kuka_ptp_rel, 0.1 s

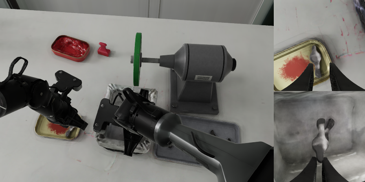R joints 53 110 -76 -19 51 -18, 291 -8 83, 32 0 -95, 94 -16 31, 7. L joints -21 93 -49 -8 37 10, 298 181 68, 20 -13 -97, -43 -90 3, 21. Camera 1 -38 724, 53 6 -85, 10 -99 0

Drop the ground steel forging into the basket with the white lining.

R: PTP_REL {A1 -0.05, A2 0.10, A3 0.05, A4 0.03, A5 -0.15, A6 -0.01}
R: GRIP(0.0)
L: PTP_REL {A1 -0.13, A2 -0.52, A3 1.14, A4 0.39, A5 -0.41, A6 -1.35}
L: GRIP(21.7)
